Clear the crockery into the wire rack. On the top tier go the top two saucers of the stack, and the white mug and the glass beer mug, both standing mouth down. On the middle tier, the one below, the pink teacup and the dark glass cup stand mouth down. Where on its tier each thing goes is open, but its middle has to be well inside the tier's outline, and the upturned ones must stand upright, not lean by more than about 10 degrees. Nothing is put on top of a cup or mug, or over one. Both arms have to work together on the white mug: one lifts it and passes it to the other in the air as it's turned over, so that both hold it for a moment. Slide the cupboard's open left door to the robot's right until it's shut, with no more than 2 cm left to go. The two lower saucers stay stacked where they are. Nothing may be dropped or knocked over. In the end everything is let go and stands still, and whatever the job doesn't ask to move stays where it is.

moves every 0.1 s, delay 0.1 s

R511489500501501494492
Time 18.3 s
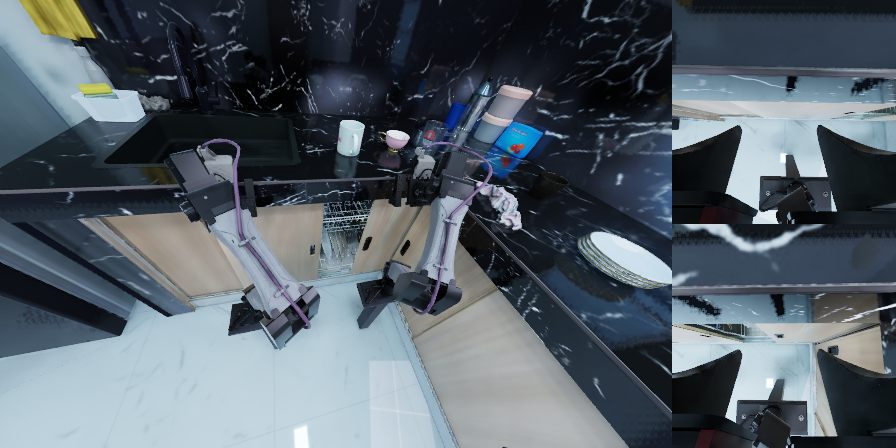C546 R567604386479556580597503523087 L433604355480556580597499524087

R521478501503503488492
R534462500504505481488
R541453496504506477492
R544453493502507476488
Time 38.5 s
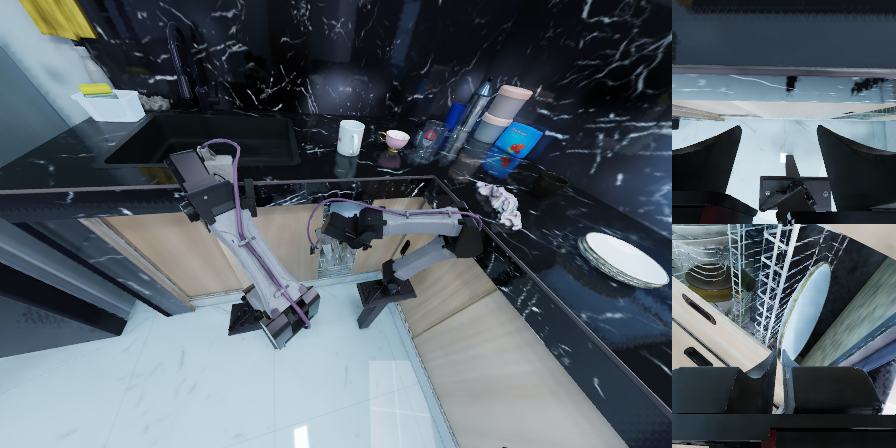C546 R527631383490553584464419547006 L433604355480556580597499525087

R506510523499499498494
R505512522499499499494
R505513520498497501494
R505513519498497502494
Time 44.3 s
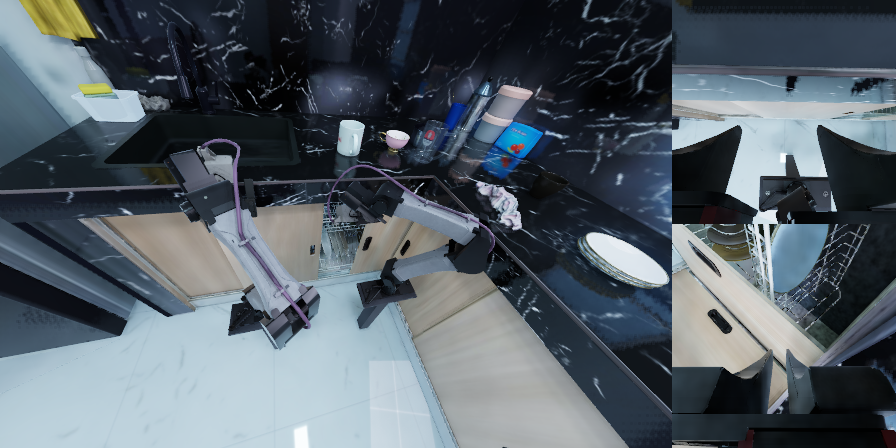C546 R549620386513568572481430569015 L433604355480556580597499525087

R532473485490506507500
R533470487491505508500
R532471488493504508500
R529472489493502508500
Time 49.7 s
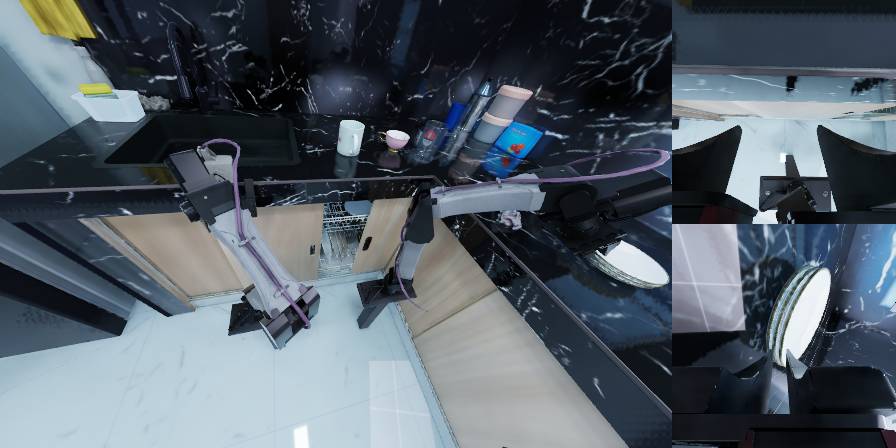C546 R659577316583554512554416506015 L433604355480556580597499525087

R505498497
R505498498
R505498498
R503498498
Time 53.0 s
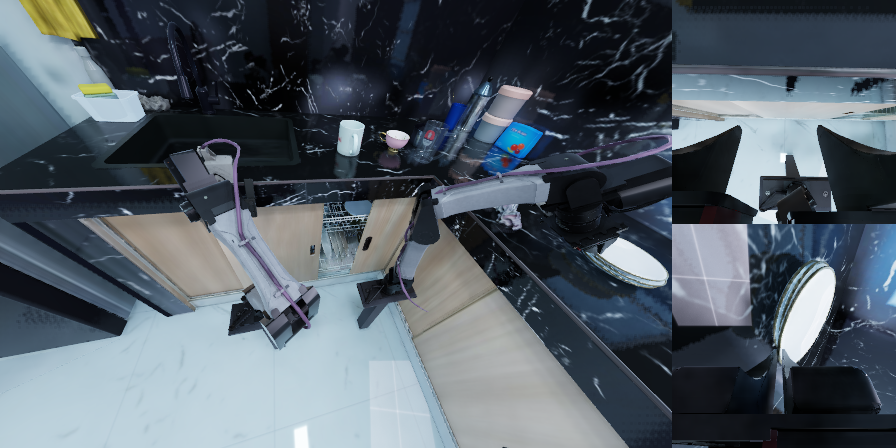C546 R655575317580560509560420506006 L433604355480556580597499525087

R504502497
R503502497
R503501498
R503501498
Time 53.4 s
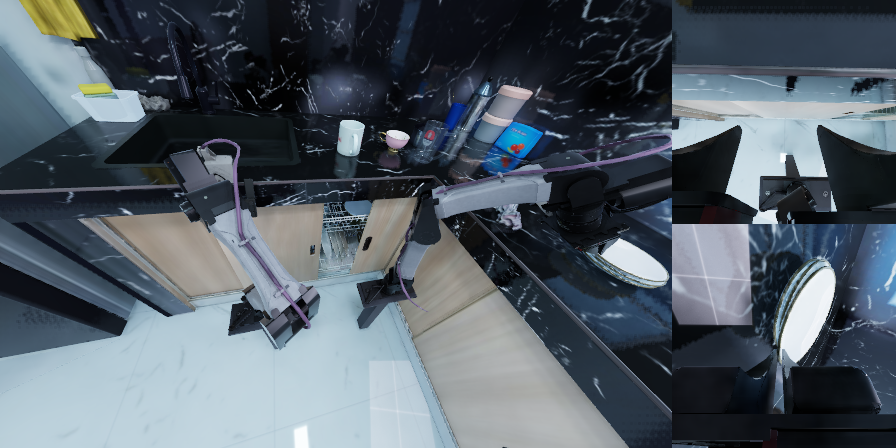C546 R655575316579560509560420507006 L433604355480556580597499525087

R503501499
hold
hold
R500501501500500500514
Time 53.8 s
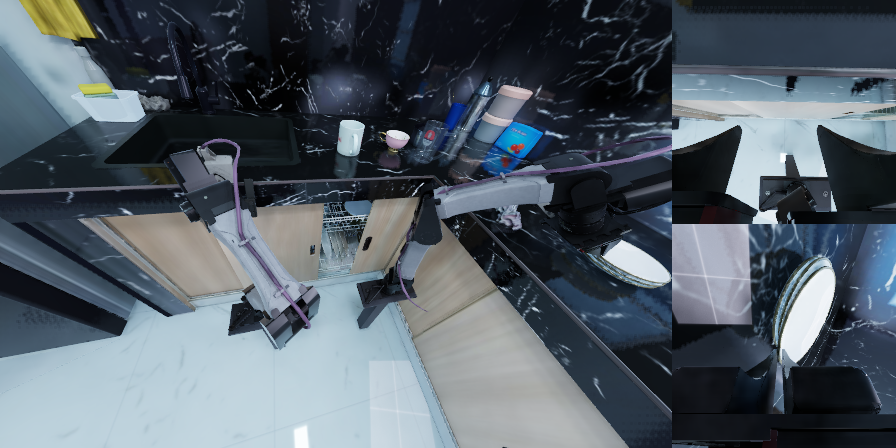C546 R655575316579560509560420507006 L433604355480556580597499525087

R500501501500500500513
R501501501501500500510
R502502501
R505503501
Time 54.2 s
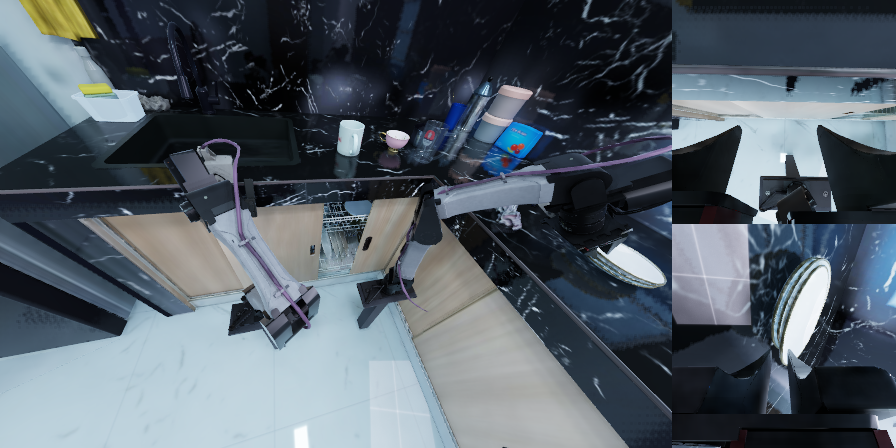C546 R656575316579560510560420508018 L433604355480556580597499525087

R507504501
R506505501
R505507500
R504507500
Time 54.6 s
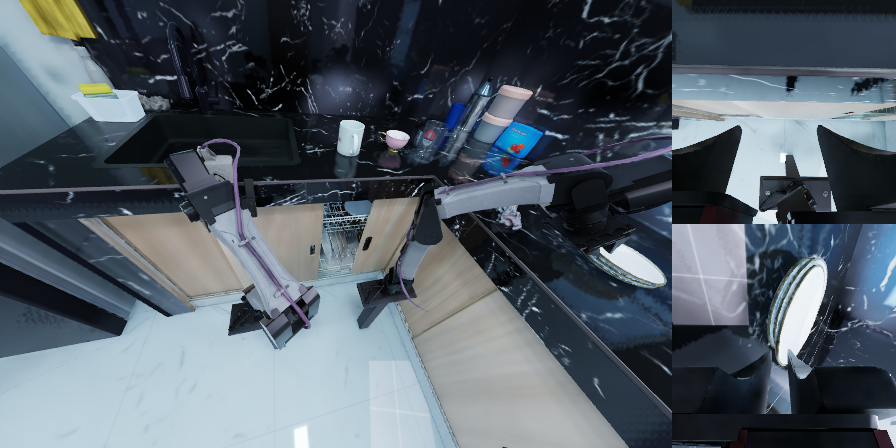C546 R656574316580559510558419508018 L433604355480556580597499525087

R503507500
R503507500
R503507500
R503507500
R502506500
R501505501
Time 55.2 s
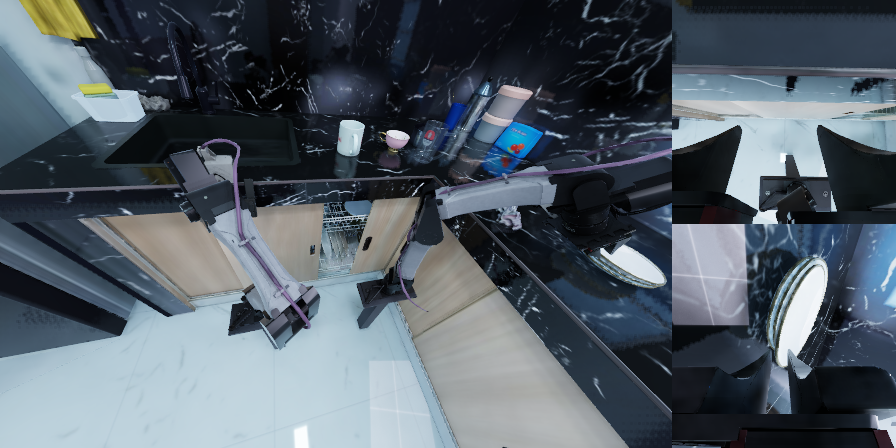C546 R657574315580559510559419508018 L433604355480556580597499525087

R500505501
R500504500
R500502499
hold
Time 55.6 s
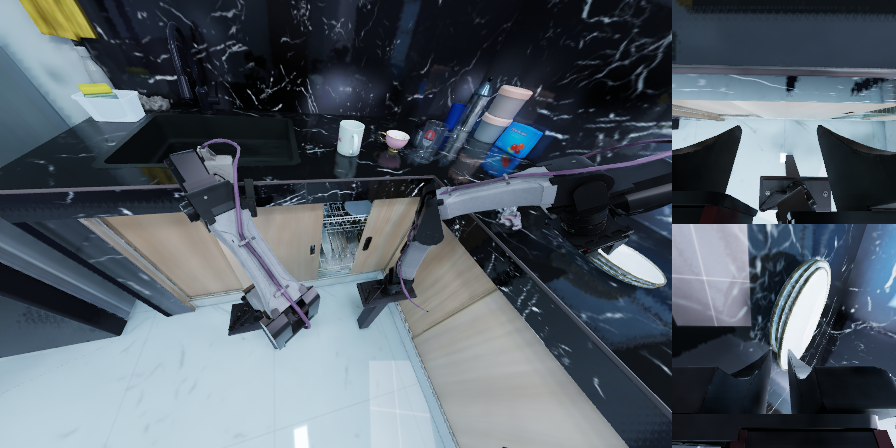C546 R657575316579560510560420507018 L433604355480556580597499525087

R500500500499500500482
R500500500499500500482
R500501500500500500494
R500500500500500500493
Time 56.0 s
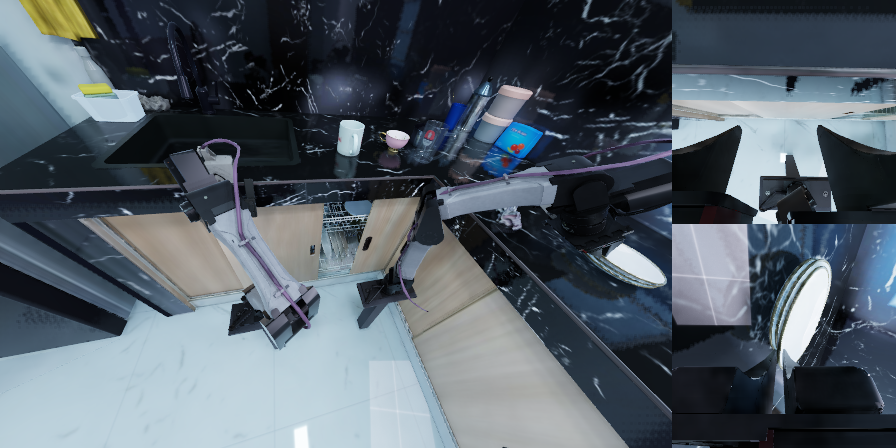C546 R658575316579560509560420507007 L433604355480556580597499525087

R499500500500500500493
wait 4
R501492499499500499493
R502485499499500498493
R498474500499500497493
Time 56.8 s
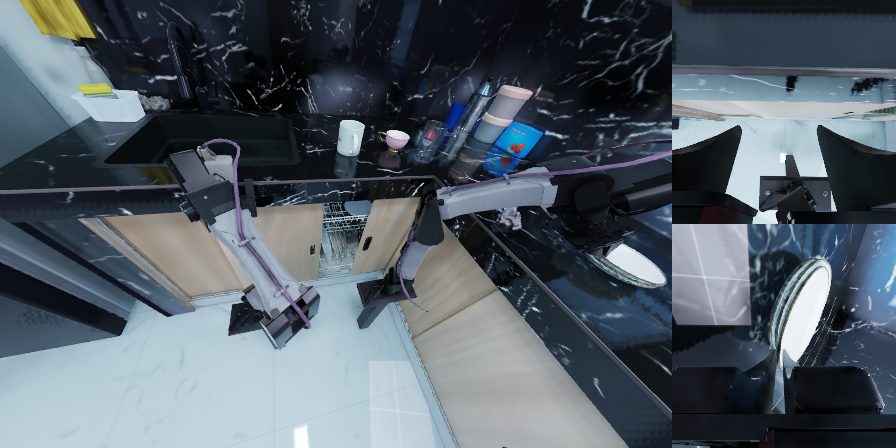C546 R658575316579561509561421507007 L433604355480556580597499525087

R494465502499501496493
R482459520499499494493
R473457538499497492493
R465461554501494491493
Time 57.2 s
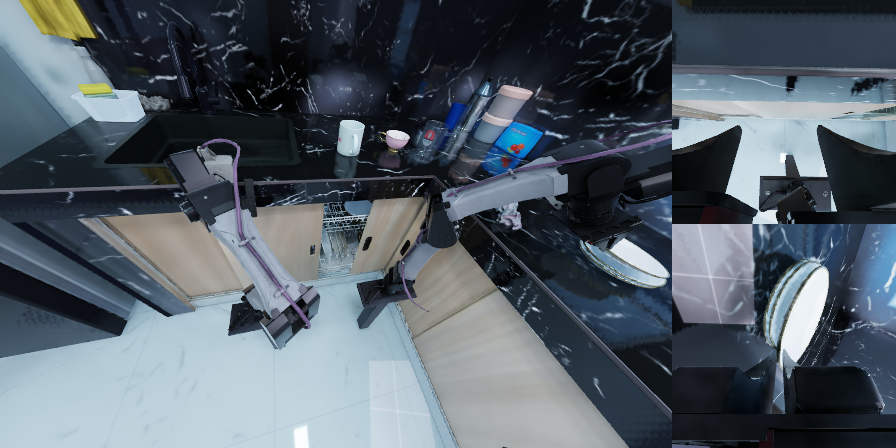C546 R653569322577563511562422508007 L433604355480556580597499525087

R460464556502493491493
R453466555503493490493
R450465553504492488493
R447467549505491488493
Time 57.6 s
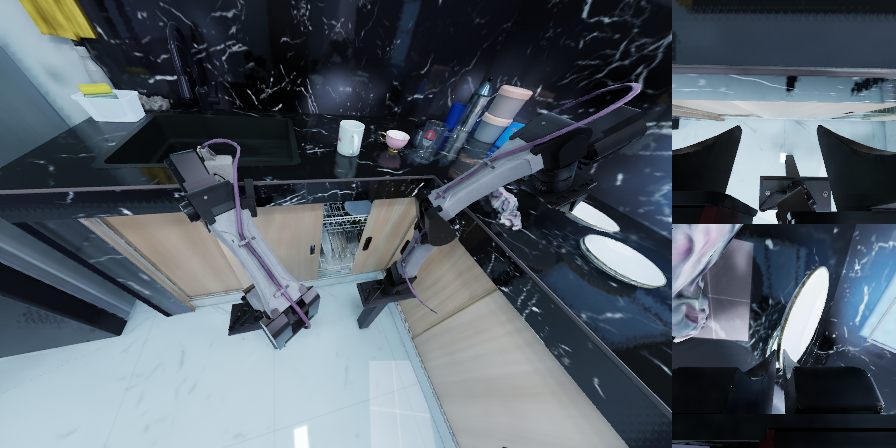C546 R642562346576560526557420517007 L433604355480556580597499525087

R447472545507490490494
R450475539508490490494
R453477534509490491494
R454480527509490492494
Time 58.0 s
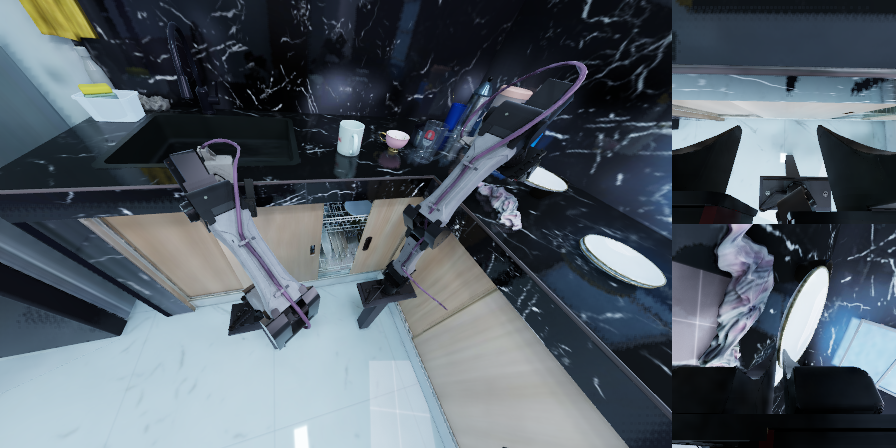C546 R624557367571553547547415525007 L433604355480556580597499525087

R457483524509491494494
R459486521509490495494
R460488519510490496494
R459488514511490496494
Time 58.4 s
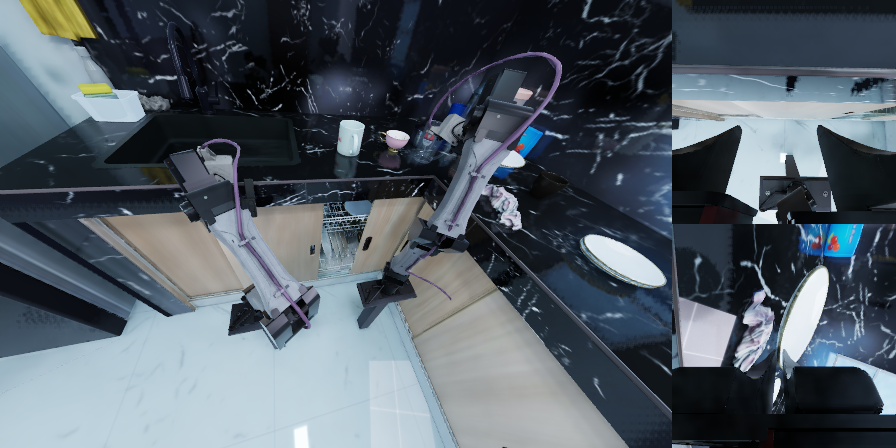C546 R606556381558548566537413531007 L433604355480556580597499525087

R458486511512489496494
R458487506513488498494
R458488504513488499494
R456491500513486500494
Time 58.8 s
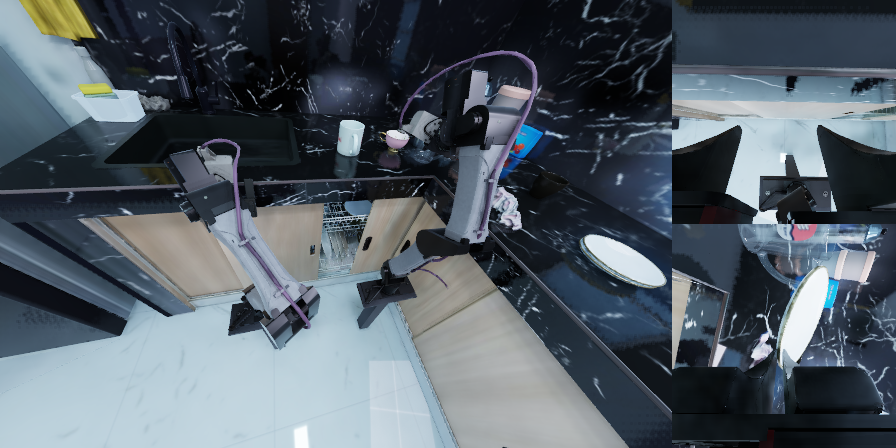C546 R586555389538542582527410534007 L433604355480556580597499525087

R455493498512485501494
R454496494512484502494
R453498491512483504494
R452502486511482504494
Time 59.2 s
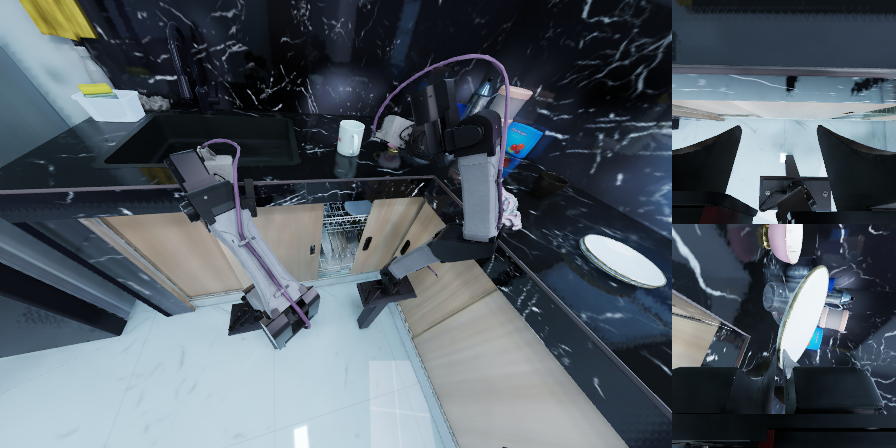C546 R563557389510537592515408536007 L433604355480556580597499525087

R452503482510481505494
R453506477509481505494
R454508474508481505494
R458510470508481506494
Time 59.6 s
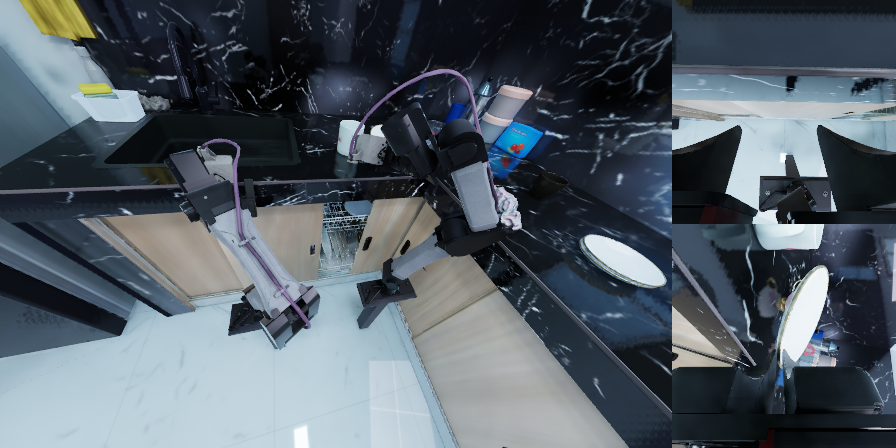C546 R540563381479534592502406535007 L433604355480556580597499525087

R460511468507481506494
R463514463505481506494
R465516459504481505494
R468522454503482504494
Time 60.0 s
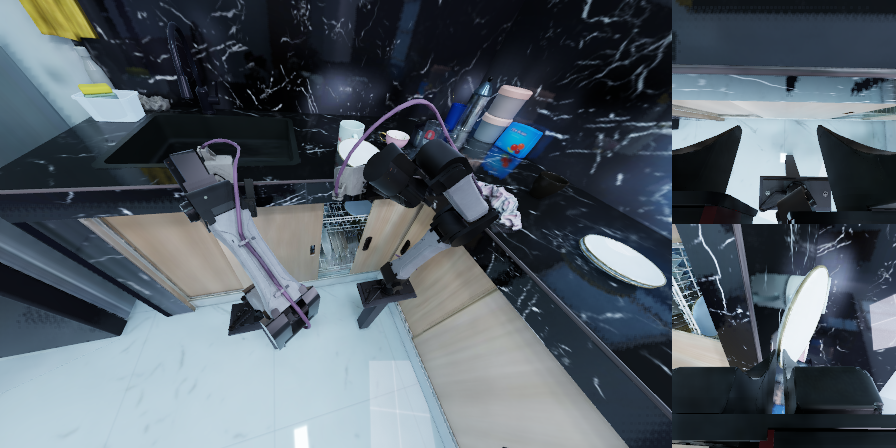C546 R523572366452533581491406533007 L433604355480556580597499525087

R470527452502482503494
R475534451500484501494
R478539450498485499494
R488549456495490494494
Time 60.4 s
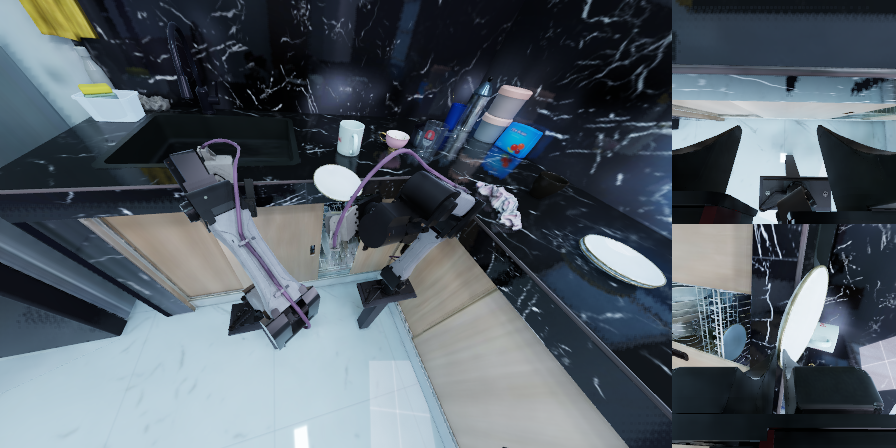C546 R513585347435536567478407529007 L433604355480556580597499525087

R496558462492493491494
R507564477490500486494
R515568488490504483494
R522563507492510481494
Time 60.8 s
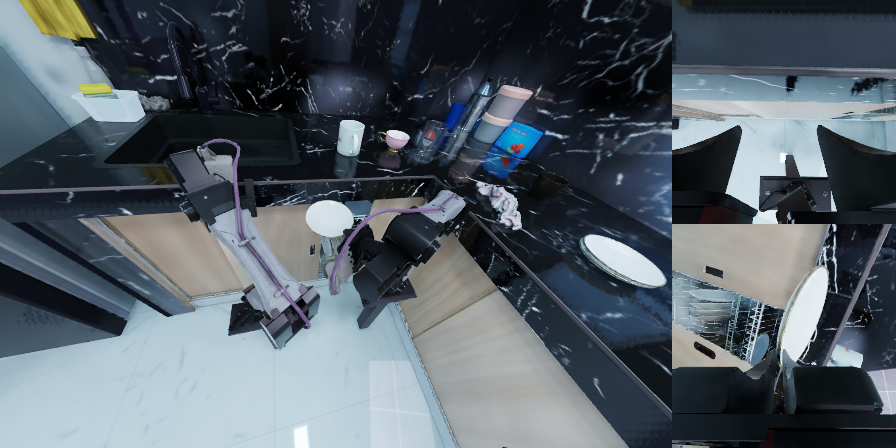C546 R515607338441553561459415534007 L433604355480556580597499525087

R526559522495514480494
R528542545500519482494
R528528560505520484494
R522512566509517487494
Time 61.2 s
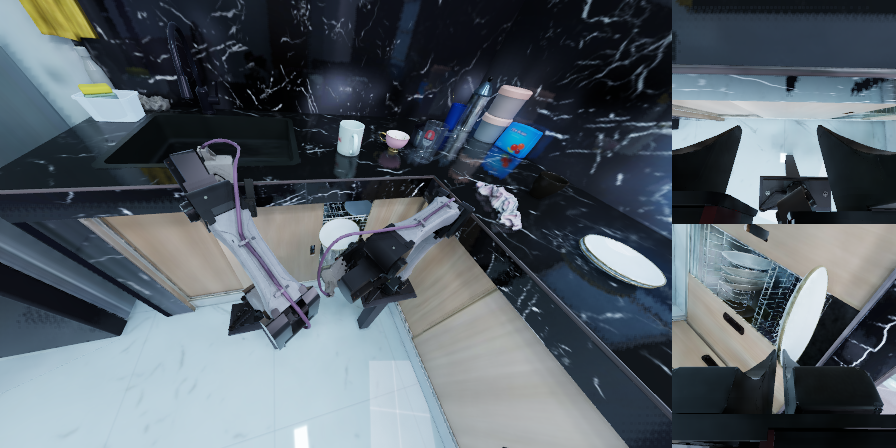C546 R522625347465565567449426545007 L433604355480556580597499525087

R516502566512513488494
R507496560513508491494
R501491556514505494494
R498490546513504498494
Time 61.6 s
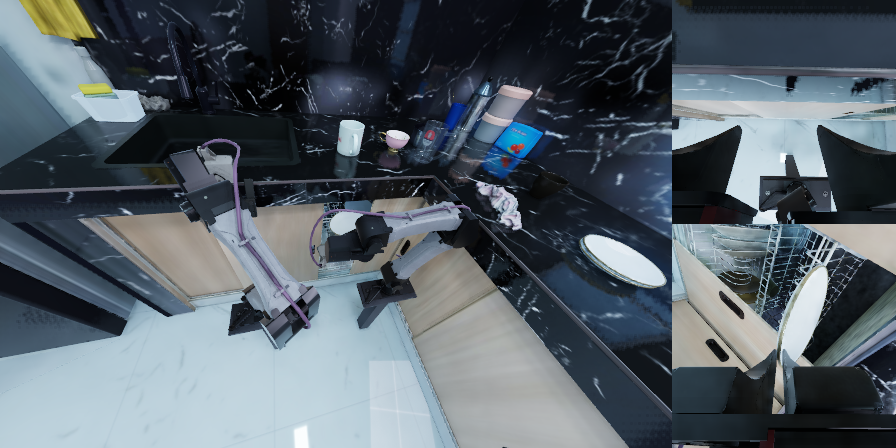C546 R526632368485564575458427553007 L433604355480556580597499525087

R498491538512505501494
R501490524510503500494
R504488515508501498494
R505487509507500498494
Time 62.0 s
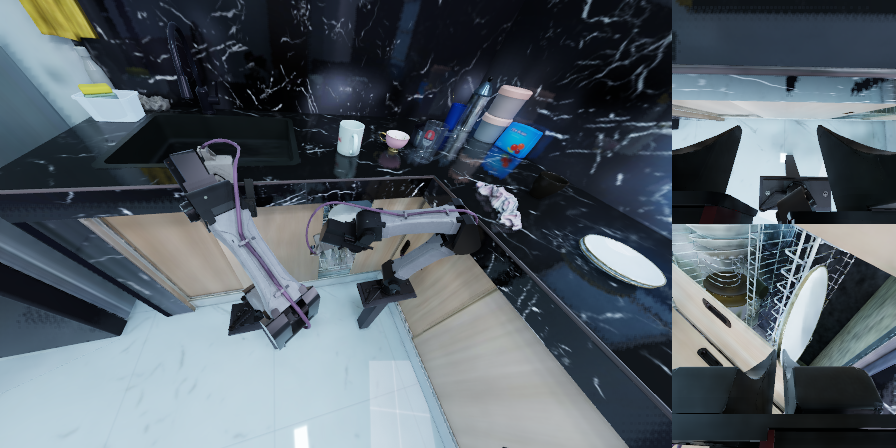C546 R524633375486560579461424552007 L433604355480556580597499525087

R504486508506501500494
R504486508506501500494
R504487508506502501494
R503488506506501501494
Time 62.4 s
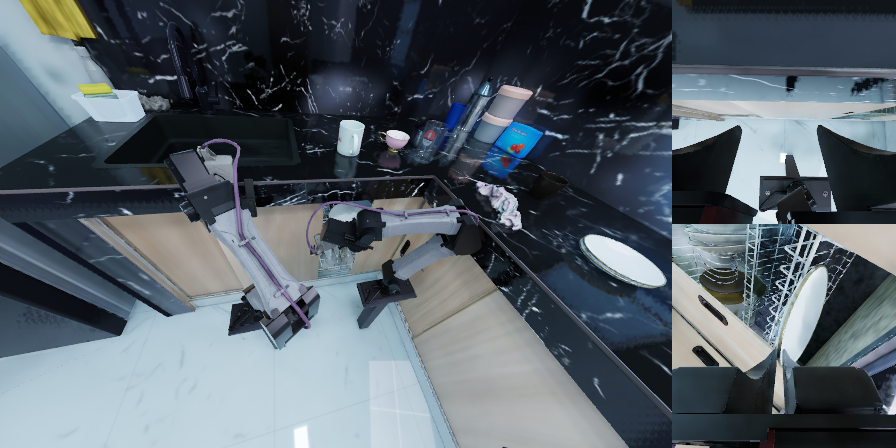C546 R525632377487559580460423550007 L433604355480556580597499525087

R501491504504501501494
R501495502
R500498501
hold
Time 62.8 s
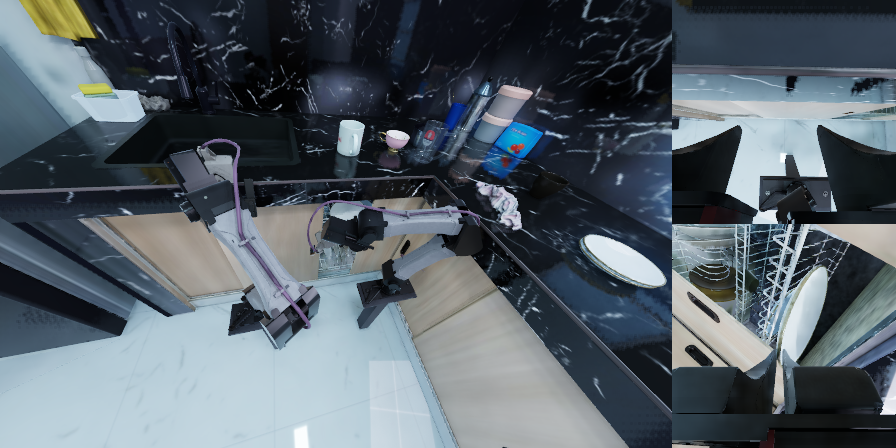C546 R525630378488556582460421547007 L433604355480556580597499525087

hold
hold
R501501508501501500494
R504504516502502499494
R506507521502503500494
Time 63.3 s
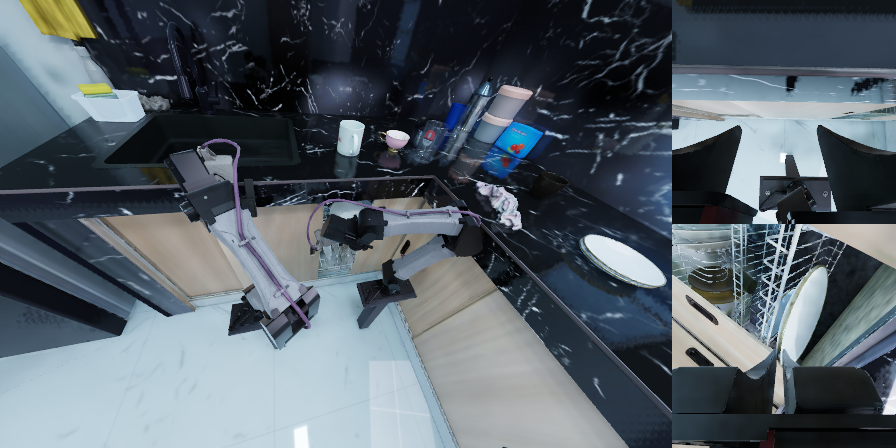C546 R525629380487554583466419547007 L433604355480556580597499525087

R506511522502502499494
R505511521502502501494
R506512520501501501494
R506514519500500501494
